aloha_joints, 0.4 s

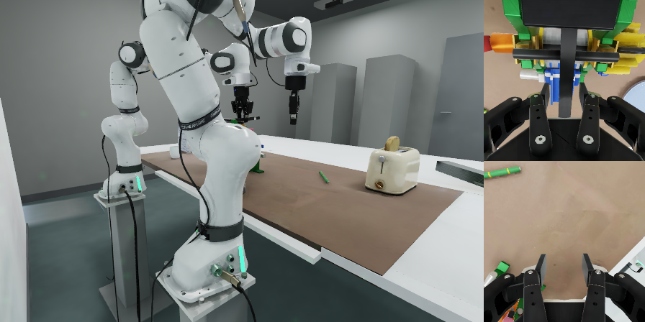R joints -9 -28 17 -130 9 103 62, 402 -310 272, 0 0 -100, -82 -57 0, 48. L joints -61 0 15 -104 5 108 135, 448 45 262, 9 3 -100, -3 100 3, 43. Camera -346 -914 327, 62 75 -22, 77 -64 0
[-1.073, -0.002, 0.269, -1.823, 0.087, 1.879, 2.361, 0.49, -0.151, -0.488, 0.291, -2.268, 0.150, 1.789, 1.079, 0.55]

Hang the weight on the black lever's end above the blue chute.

[-1.077, -0.014, 0.270, -1.791, 0.086, 1.834, 2.373, 0.50, -0.119, -0.542, 0.282, -2.336, 0.162, 1.785, 0.987, 0.85]
